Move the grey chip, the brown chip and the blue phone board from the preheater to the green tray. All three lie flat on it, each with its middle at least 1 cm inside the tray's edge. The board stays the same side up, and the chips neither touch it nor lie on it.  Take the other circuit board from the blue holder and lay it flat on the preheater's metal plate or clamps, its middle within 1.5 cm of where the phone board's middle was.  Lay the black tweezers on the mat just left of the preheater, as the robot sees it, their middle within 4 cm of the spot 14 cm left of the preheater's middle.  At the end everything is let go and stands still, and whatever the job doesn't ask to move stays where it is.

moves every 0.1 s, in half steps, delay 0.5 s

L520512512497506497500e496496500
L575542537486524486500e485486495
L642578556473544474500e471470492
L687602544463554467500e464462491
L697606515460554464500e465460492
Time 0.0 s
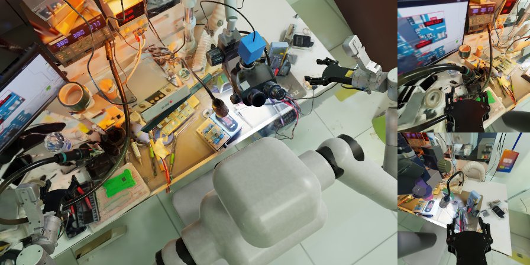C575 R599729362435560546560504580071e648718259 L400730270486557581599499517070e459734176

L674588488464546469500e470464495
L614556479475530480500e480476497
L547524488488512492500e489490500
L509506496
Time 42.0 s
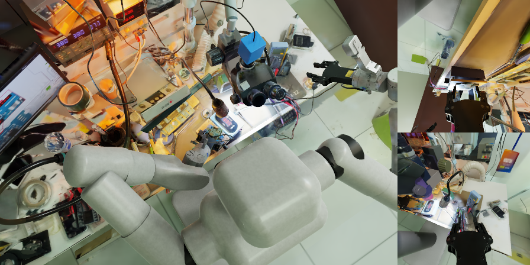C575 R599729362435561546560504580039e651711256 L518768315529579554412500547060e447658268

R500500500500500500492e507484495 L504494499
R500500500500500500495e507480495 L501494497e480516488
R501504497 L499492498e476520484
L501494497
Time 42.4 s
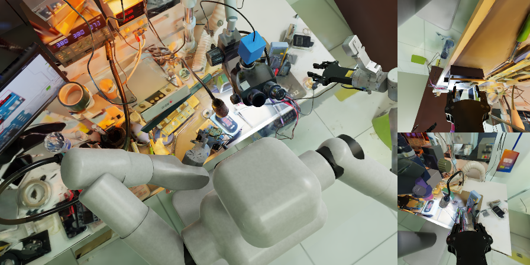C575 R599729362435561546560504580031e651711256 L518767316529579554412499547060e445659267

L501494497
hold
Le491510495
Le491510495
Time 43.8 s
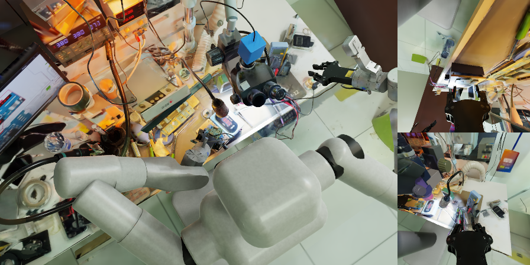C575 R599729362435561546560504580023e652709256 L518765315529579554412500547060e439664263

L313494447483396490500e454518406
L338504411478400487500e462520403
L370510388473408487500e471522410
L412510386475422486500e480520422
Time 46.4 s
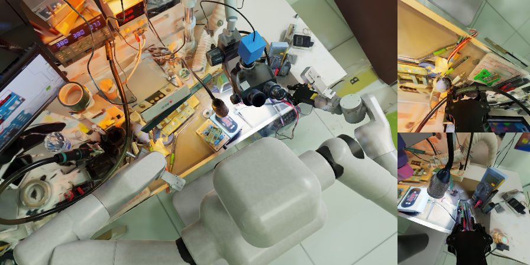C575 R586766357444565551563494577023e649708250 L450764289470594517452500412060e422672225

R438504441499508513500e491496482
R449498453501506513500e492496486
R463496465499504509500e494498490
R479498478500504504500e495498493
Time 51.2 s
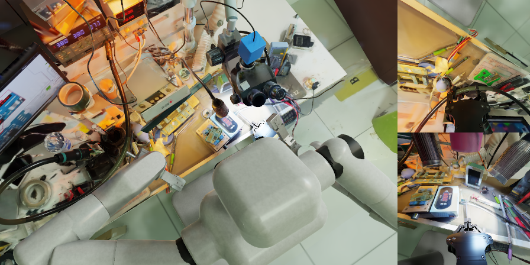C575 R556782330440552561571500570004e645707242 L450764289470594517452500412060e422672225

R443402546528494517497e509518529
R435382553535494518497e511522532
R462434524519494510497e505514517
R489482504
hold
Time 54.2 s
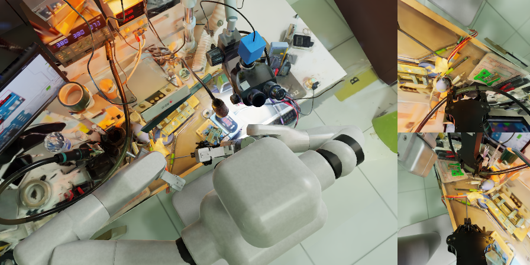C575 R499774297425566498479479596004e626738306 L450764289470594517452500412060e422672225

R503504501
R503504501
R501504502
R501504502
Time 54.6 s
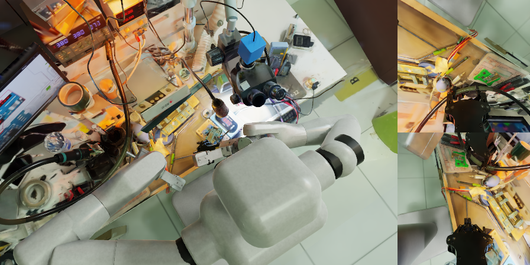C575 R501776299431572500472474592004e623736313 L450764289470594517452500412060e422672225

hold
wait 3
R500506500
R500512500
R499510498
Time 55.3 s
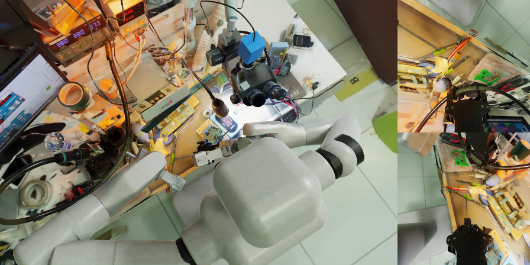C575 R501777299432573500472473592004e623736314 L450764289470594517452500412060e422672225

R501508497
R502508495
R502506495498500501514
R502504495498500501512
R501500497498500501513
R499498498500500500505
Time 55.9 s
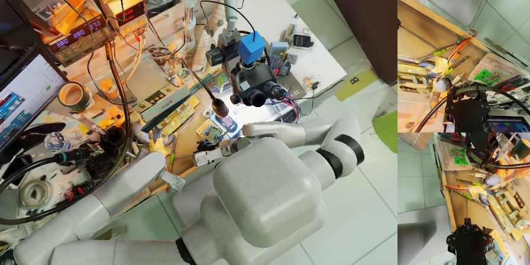C575 R501778300431573501472473592004e623736313 L450764289470594517452500412060e422672225

hold
R499496498
R499496498
hold
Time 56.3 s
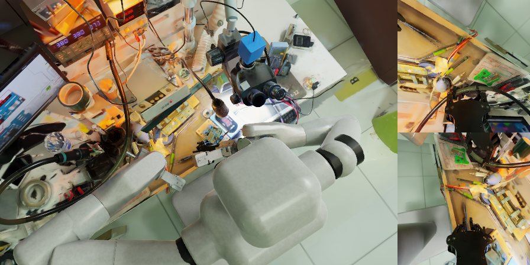C575 R501779299432573500472473592016e624736313 L450764289470594517452500412060e422672225

R500490500
R500482500
R498474501
R498472501
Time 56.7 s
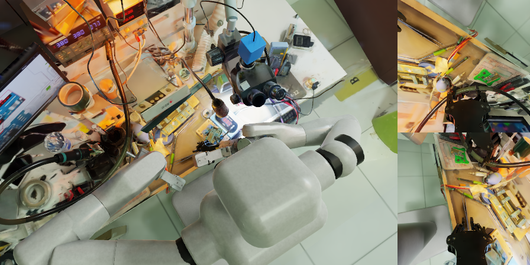C575 R501779299432573500472473592018e624736313 L450764289470594517452500412060e422672225

R496474501
R496478501
R498488501
R498494501
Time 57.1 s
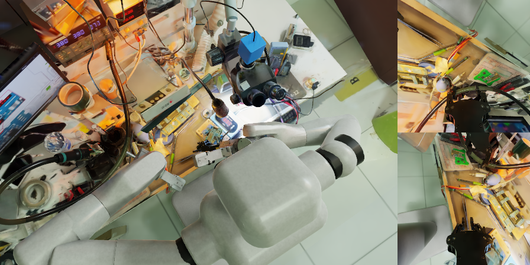C575 R501777299432573500472473592018e623736313 L450764289470594517452500412060e422672225

hold
hold
hold
hold
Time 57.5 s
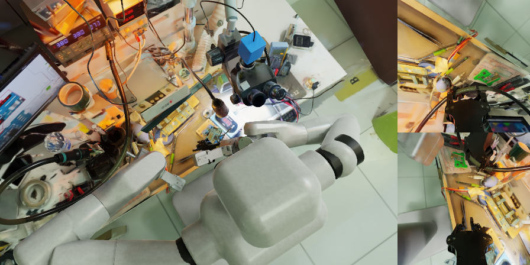C575 R501773299432573501472473592018e623736314 L450764289470594517452500412060e422672225

hold
hold
hold
hold
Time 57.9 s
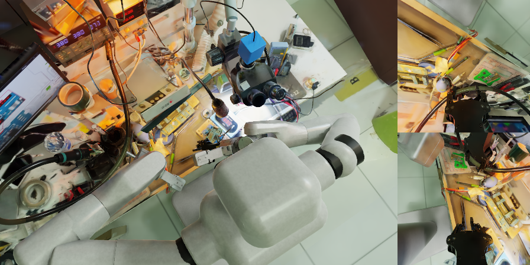C575 R501773299432573501472473592018e623736314 L450764289470594517452500412060e422672225

hold
hold
hold
hold
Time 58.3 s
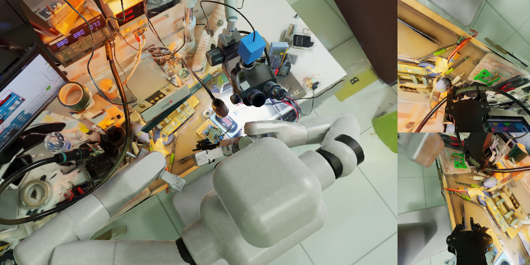C575 R501773299432573501472473592018e623736314 L450764289470594517452500412060e422672225

done
